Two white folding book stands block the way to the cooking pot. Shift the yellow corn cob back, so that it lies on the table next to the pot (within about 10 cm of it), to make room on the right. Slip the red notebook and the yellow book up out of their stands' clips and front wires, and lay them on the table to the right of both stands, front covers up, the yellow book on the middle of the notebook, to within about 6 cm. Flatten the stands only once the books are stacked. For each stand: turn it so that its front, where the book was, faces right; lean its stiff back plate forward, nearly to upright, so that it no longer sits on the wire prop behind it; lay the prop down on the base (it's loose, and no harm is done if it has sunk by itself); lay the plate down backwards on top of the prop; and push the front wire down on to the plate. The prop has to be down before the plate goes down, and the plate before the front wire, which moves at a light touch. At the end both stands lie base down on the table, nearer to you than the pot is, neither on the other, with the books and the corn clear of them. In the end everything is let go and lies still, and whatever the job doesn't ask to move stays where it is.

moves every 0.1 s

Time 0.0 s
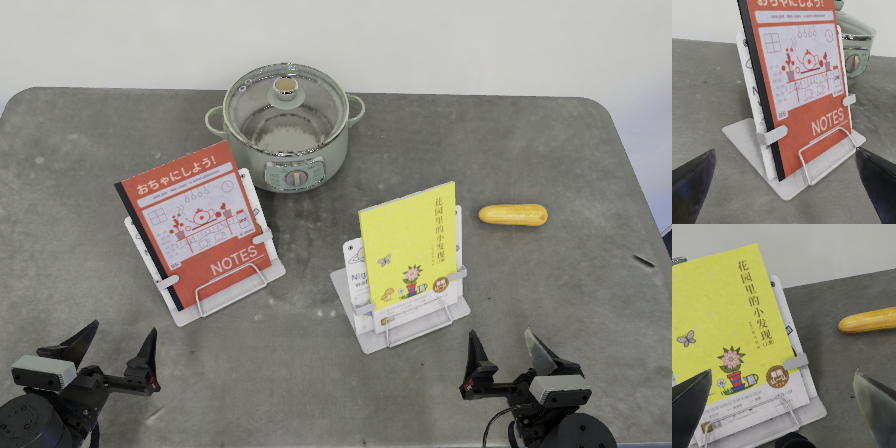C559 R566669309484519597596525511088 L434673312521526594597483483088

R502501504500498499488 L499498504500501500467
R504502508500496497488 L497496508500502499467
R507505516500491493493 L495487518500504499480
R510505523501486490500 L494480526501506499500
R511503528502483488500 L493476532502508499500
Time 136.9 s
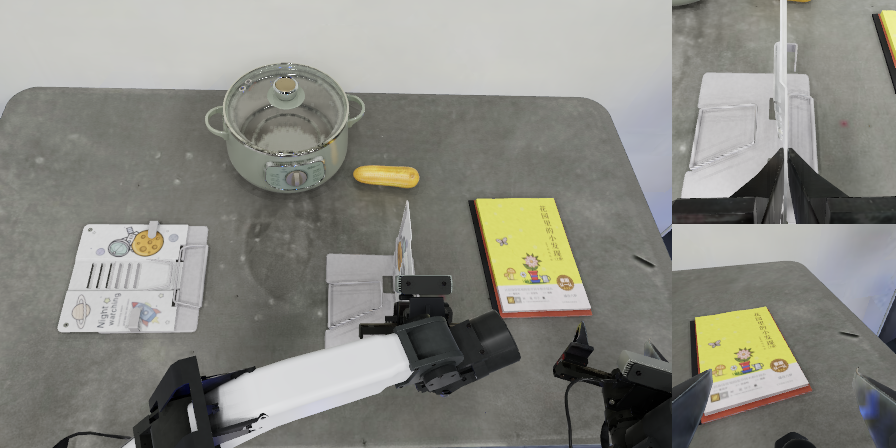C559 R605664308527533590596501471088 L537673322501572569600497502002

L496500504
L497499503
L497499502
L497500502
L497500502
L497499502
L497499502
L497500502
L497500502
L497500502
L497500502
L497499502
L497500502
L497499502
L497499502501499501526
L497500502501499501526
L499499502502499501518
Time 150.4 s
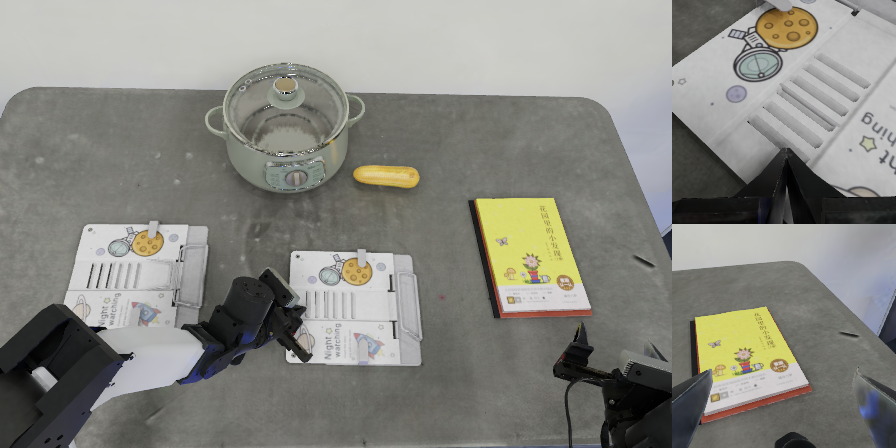C559 R605664308527533590596501471088 L497706333555567550567500426000

L497502495497500503500
L499495496497500502500
L502481496
L507468498
L508467500
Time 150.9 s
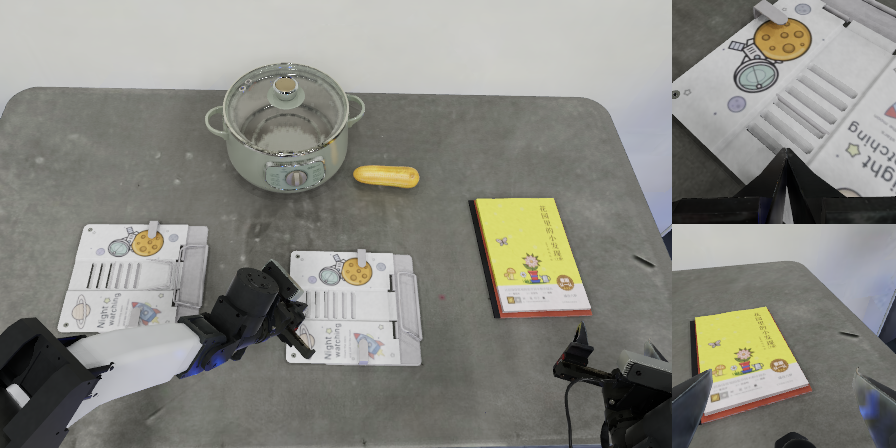C559 R605664308527533590596501471088 L498699332553570548567500426000

L505477499
L502489498
L502493499
L503495500
L503495501
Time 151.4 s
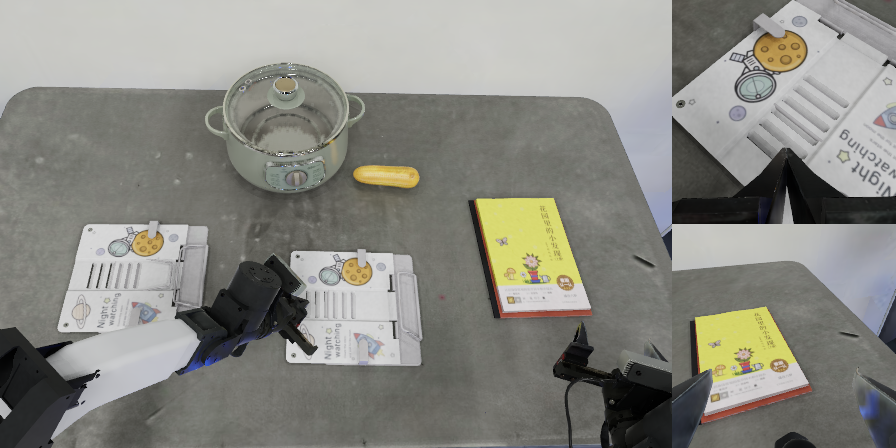C559 R605664308527533590596501471088 L499696332552571547567499426000

L503495501
L503495500
L503495501
L503495500
L503495501
L503495501
L502495501
L503495501
L503495501
L502495501
L503495501
L503495501
L503495501
L503495501
L502495501
L502495500
L502496500
L502497500
L502497501
L501497500
L501497500
L509496501
L516496501
L528497501
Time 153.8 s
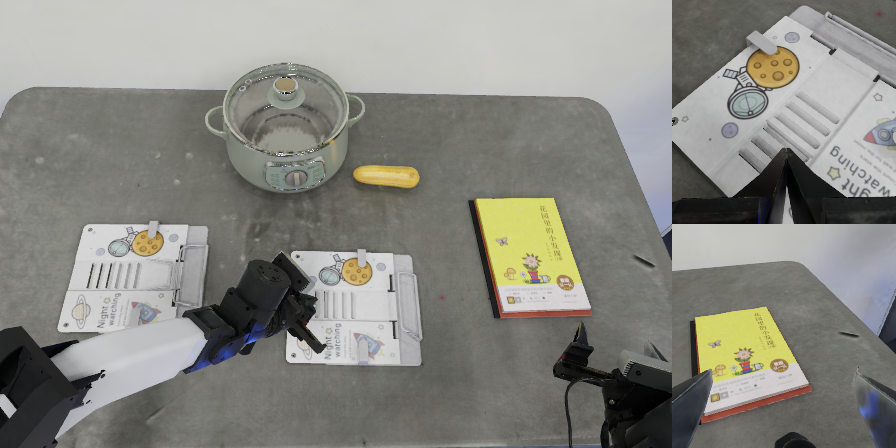C559 R605664308527533590596501471088 L503694332554570547567500425000

L534499500
L530498500
L529499500
L532499501
L533499500
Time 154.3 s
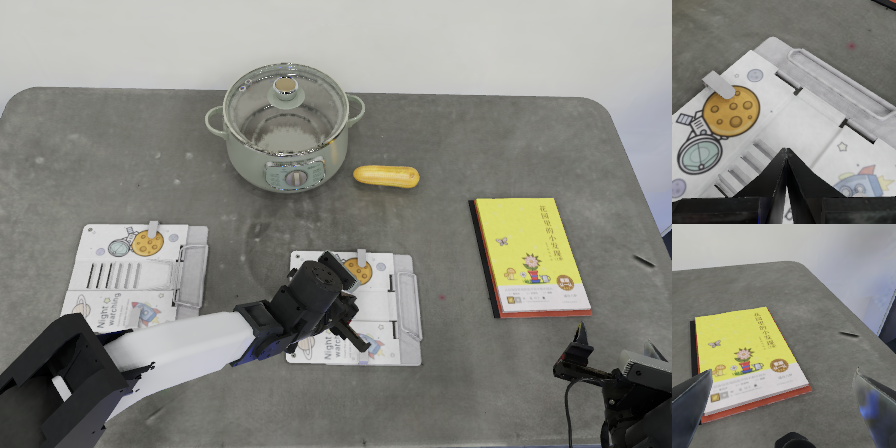C559 R605664308527533590596501471088 L520693332554570547566500425000

L533501500
L534503500
L533504499
L532508500
L532513501
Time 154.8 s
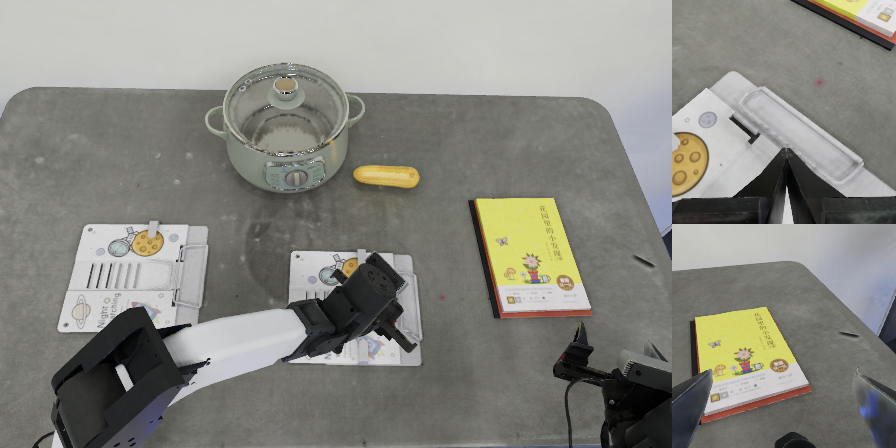C559 R605664308527533590596501471088 L537694333554570548566500425000

L521520500
L509524499
L501525501
L498525501
L494524500
